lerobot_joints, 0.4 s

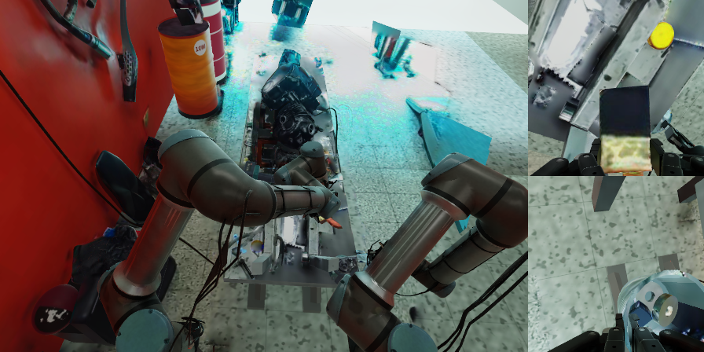R joints 46 -34 125 -174 -80 -34, 416 -449 -69, 2 22 -97, 17 96 22, 8. L joints 42 -51 90 -132 -112 103, 478 -185 201, -25 -28 -93, 48 -86 13, 53. Camera -108 46 1123, 65 1 -76, 4 -100 2
{"right_j1.pos": 46.4, "right_j2.pos": -33.5, "right_j3.pos": 125.4, "right_j4.pos": -174.0, "right_j5.pos": -79.9, "right_j6.pos": -34.1, "right_grip.pos": 10, "left_j1.pos": 41.7, "left_j2.pos": -51.1, "left_j3.pos": 90.5, "left_j4.pos": -131.8, "left_j5.pos": -111.8, "left_j6.pos": 103.4, "left_grip.pos": 61}

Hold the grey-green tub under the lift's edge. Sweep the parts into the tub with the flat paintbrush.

{"right_j1.pos": 46.4, "right_j2.pos": -33.5, "right_j3.pos": 125.4, "right_j4.pos": -174.0, "right_j5.pos": -79.9, "right_j6.pos": -34.1, "right_grip.pos": 0, "left_j1.pos": 41.8, "left_j2.pos": -52.7, "left_j3.pos": 91.5, "left_j4.pos": -131.0, "left_j5.pos": -109.7, "left_j6.pos": 104.2, "left_grip.pos": 16}
